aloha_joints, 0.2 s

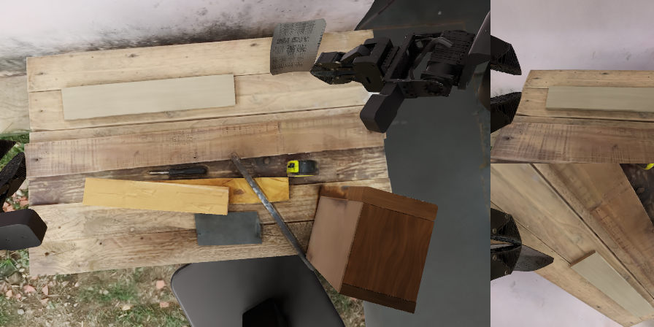R joints -44 -89 67 -80 7 -39 21, 448 -461 110, 51 41 -76, 71 29 64, 2. L joints -97 54 -105 -124 5 46 -29, 567 115 206, 64 -29 -71, -65 29 -70, 24. Camera 305 -210 758, 7 -4 -100, -50 -87 0
[-1.688, 0.940, -1.825, -2.172, 0.088, 0.810, -0.508, 0.25, -0.765, -1.556, 1.165, -1.405, 0.123, -0.672, 0.358, 0.03]

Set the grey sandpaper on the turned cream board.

[-1.688, 0.940, -1.825, -2.172, 0.088, 0.810, -0.508, 0.25, -0.767, -1.555, 1.163, -1.408, 0.124, -0.673, 0.359, 0.00]
